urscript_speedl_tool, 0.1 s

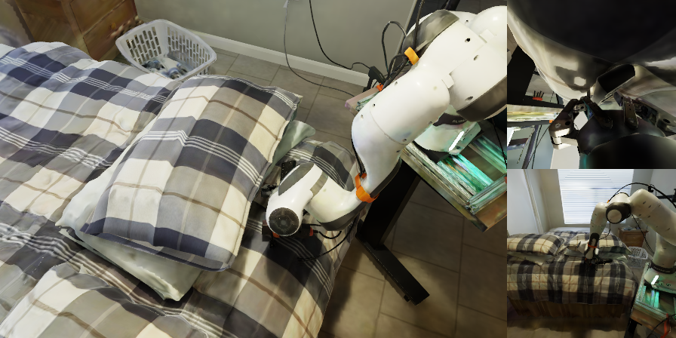R 105 995 673, 10 67 73, -99 3 11, 59. Camera 1028, 0 80 60, 100 0 0

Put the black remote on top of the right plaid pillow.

speedl(in_tool([0.003, 0.002, -0.002, 0.00, 0.00, 0.00]), a=5)
rq_move(86)
